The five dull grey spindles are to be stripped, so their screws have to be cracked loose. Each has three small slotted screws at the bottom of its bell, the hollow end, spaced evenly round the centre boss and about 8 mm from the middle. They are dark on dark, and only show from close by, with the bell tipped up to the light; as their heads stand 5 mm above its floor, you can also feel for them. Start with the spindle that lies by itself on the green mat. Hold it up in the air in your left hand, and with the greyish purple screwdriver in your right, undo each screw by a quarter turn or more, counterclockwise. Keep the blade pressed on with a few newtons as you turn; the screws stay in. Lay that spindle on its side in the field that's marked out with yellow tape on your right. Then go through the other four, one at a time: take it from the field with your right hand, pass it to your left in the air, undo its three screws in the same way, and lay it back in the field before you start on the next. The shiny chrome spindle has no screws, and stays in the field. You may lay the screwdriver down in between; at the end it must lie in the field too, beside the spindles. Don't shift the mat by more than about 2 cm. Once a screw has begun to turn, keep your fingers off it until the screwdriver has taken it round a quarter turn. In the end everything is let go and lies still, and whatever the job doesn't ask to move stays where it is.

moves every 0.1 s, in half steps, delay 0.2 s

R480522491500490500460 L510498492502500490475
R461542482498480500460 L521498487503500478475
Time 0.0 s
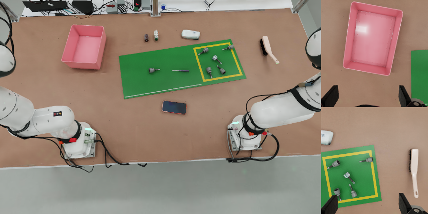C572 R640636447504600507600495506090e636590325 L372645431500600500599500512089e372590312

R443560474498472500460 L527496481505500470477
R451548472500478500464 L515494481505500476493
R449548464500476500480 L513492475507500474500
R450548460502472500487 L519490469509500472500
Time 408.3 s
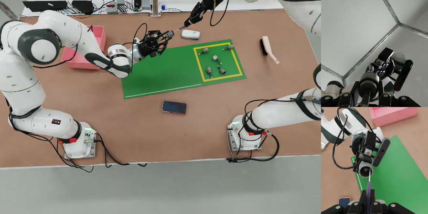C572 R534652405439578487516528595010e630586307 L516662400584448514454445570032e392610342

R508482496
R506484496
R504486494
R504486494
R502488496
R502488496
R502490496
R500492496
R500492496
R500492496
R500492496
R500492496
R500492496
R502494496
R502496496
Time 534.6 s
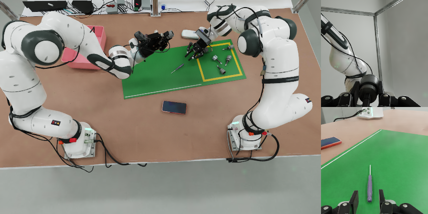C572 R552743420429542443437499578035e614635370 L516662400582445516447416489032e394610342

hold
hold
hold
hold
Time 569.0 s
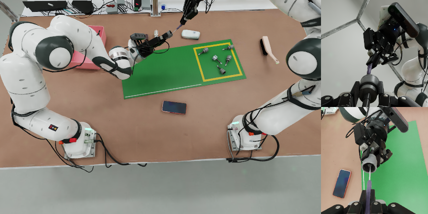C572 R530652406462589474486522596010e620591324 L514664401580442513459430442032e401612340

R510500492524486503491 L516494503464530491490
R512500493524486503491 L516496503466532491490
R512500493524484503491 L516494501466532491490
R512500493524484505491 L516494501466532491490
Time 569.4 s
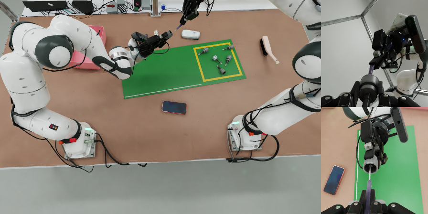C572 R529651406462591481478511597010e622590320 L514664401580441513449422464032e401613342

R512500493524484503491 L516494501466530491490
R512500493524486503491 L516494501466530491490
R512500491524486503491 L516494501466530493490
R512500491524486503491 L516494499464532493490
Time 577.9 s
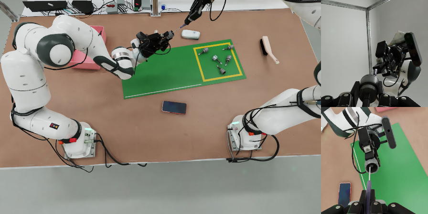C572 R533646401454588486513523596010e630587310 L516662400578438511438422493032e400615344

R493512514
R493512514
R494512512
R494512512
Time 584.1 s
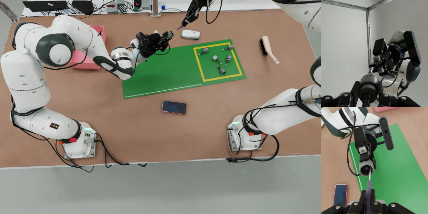C572 R531650403454588487512520597010e629587312 L515663400578438511438422496032e400615344

R504502494520484503491 L504494496468528493490
R506502490522484503491 L508494494468528491490
R508504490522484503491 L510494494468528491490
R508506490522484501491 L510496494466530491490
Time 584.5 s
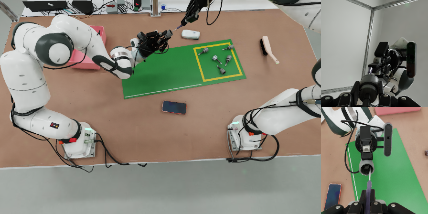C572 R530651404452587491504513599010e629587311 L514662401577438512437424516032e399615345

R508506490522484501491 L510498494466530491490
R508506490522484501491 L510498496466530491490
R508506492522484501491 L510498496466528491490
R508506492522486499491 L512498497468528491490
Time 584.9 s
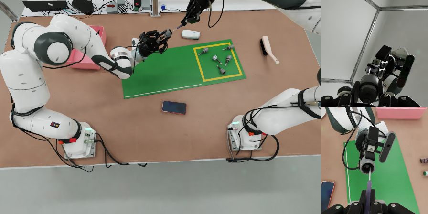C572 R530650404450586496495502600010e631586308 L513662401577437512438433541032e398615346

R508506492522486499491 L512500497468530491490
R510508492524484499491 L512500497468530491490
R510508492524484499491 L514500499466530491490
R512506495524484499491 L514498499466530491490
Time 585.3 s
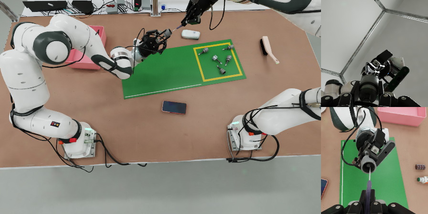C572 R530651404448586499489494599010e633586306 L513662401576436512442442557032e397616346

R512506495524484499491 L516498499466530491490
R512506495524484499491 L516498499468530491490
R512506495522484499491 L516498499468530491490
R512506495522484501491 L516498499468530491490
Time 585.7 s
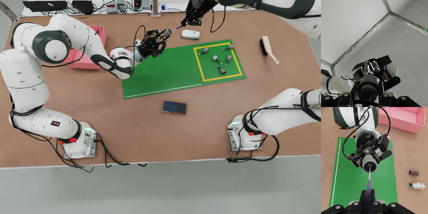C572 R530651404446584505480482596010e635586303 L512662402575436513451458576032e396616347

R512506497522484501491 L516498501468530491490
R512506497522484501491 L516498501468530491490
R512506497522486501491 L514498501466530491490
R512506497520486503491 L514498501466530491490
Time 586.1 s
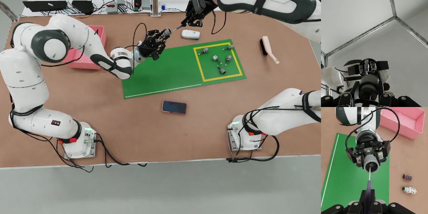C572 R530651404445583509474473593010e637586301 L512662402575435514460472587032e395617348

R512504495514490503491 L514498499478522491490
R510504494508494500491 L514496497488514494490
R510504494 L514496497496508496490
R508502494 L514496499498504496490
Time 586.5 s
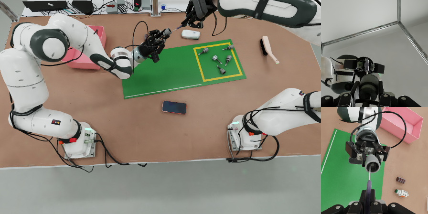C572 R531652404443581513468464588010e638585300 L512662402575435514471487595032e394617349

R508502496 L514498499
R508502496 L514498499
R508502496 L514498499
R508502494 L514498499
R510502496 L514498499
R512500497 L514498499
R518494497 L514498499
R526488499 L514498499
R532484499 L514498499
R536482502 L512500499
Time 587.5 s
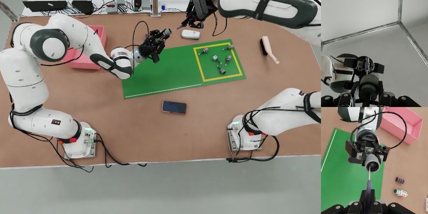C572 R531652404443581513468464588010e638585299 L513662402575435514471488595032e394617349

R538480502 L510504498
R538480504 L506506500
R536482504 L502510500
R536480506 L498510502
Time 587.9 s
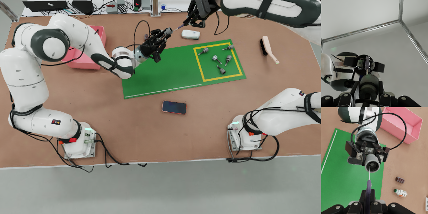C572 R533650404443581513468464588010e639586299 L514660402574434513472488595032e394618350

R548468508502498500491 L496510502
R562456511500498502491 L494510502
R577446515498496502491 L492508502
R587440516496496504491 L490508504
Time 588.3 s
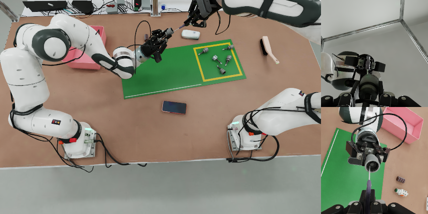C572 R534650404443581512467464588010e640586298 L515660402574434513473488596032e394619350

R570476511490490508491 L490506506
R548518506484488509491 L492504504
R530550505482486511491 L494502502
R518574507482486509491 L496502498510490502490
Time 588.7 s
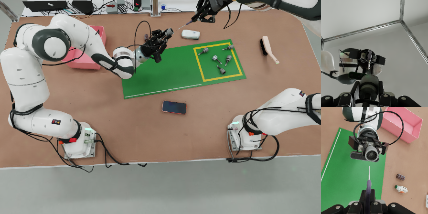C572 R543647406441580508466466588010e642586298 L515661402574434513473488596032e394619351

R508586508482486509491 L498500498518482503490
R504588508482486507491 L498498496526476505490
R502562506486488505491 L500496496524480503490
R502558506486488507491 L500494496526478503490
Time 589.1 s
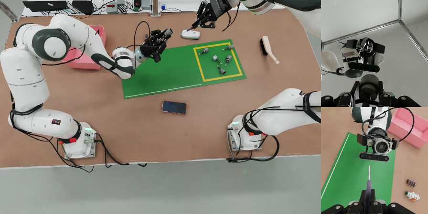C572 R544659406436577497463473589010e640586303 L514662403574434513469484594032e394620351

R500556506486488509491 L502492494528476503490
R498564506484486511491 L502492494532472505490
R502550508488488509491 L504490492526478503490
R499554512486488509491 L504490494526478503490
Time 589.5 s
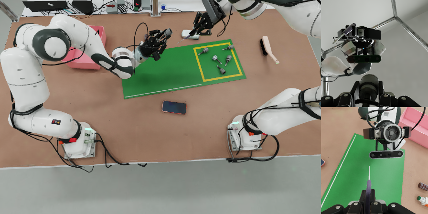C572 R544672406434574488459478589010e634586310 L514663403574435514459471587032e394620351

R495556514486488509491 L504488496528476503490
R495562516484486511491 L504486496532472505490
R497548520488488509491 L504486498526476503490
R499554522488488509491 L506484498526476503490
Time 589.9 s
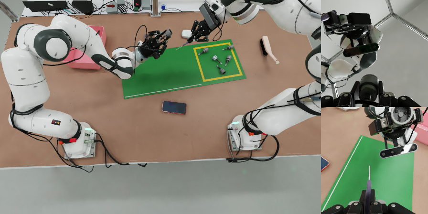C572 R543684406432570479455483588010e628588318 L514663402574435513451459577032e395620351

R499556522486488511491 L506482498528474503490
R499562522483486513491 L506480500530470503490
R501548522488488511491 L506480500524474503490
R501554526486488509491 L506480500526474503490
